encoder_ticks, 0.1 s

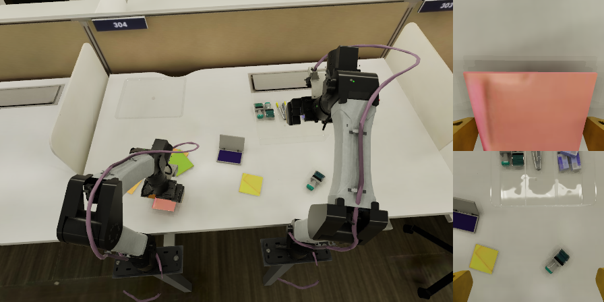R joints -12 78 98 -82 -6 -11, 282 -273 319, 48 0 -88, 0 -100 1, 94. L joints -13 84 42 -50 -1 0, 200 184 33, -3 2 -100, -23 -97 -1, 77. Camera -166 -19 870, 54 -2 -84, -7 -100 -2
1912,2933,3168,1111,1985,1925,94,1895,3002,2527,1474,2040,2047,77

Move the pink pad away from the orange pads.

1912,2933,3168,1111,1985,1925,94,1705,3005,2576,1461,2049,2135,71
